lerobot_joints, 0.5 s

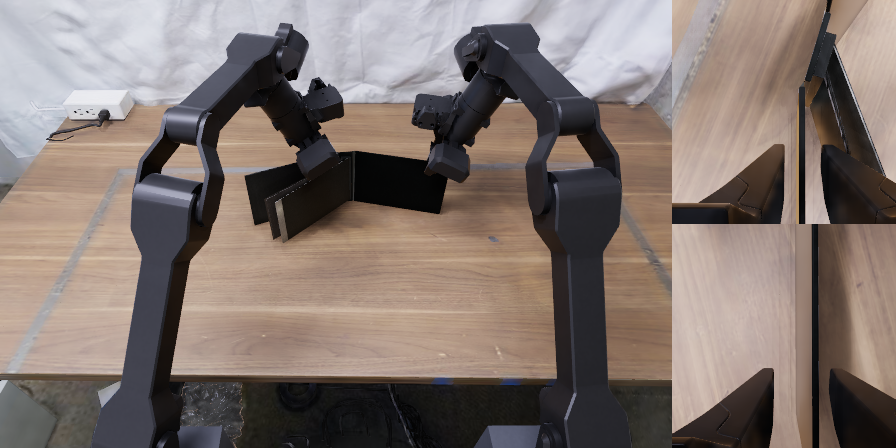R joints 5 134 131 -79 -21 -70, 473 -144 121, 10 36 -93, 97 -23 1, 21. L joints -16 135 132 -68 19 50, 493 51 124, 21 -40 -89, -93 -37 -6, 14. Camera -149 17 628, 69 1 -73, 0 -100 -1
{"right_j1.pos": 5.4, "right_j2.pos": 133.6, "right_j3.pos": 131.0, "right_j4.pos": -79.5, "right_j5.pos": -20.5, "right_j6.pos": -69.8, "right_grip.pos": 24, "left_j1.pos": -16.0, "left_j2.pos": 134.6, "left_j3.pos": 131.7, "left_j4.pos": -67.7, "left_j5.pos": 18.7, "left_j6.pos": 49.9, "left_grip.pos": 16}

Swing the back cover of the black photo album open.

{"right_j1.pos": 6.1, "right_j2.pos": 128.9, "right_j3.pos": 129.1, "right_j4.pos": -78.6, "right_j5.pos": -19.2, "right_j6.pos": -69.4, "right_grip.pos": 23, "left_j1.pos": -17.2, "left_j2.pos": 130.7, "left_j3.pos": 131.2, "left_j4.pos": -67.8, "left_j5.pos": 16.3, "left_j6.pos": 49.5, "left_grip.pos": 16}
